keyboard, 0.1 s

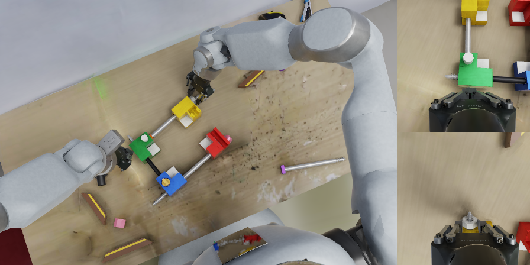R -15 1213 377, -20 96 -18, 67 0 -74, 30. L -202 1201 206, 25 94 24, 69 1 -73, 0. Camera 1239, 0 98 22, 100 0 0

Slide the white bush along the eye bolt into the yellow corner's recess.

R> x30
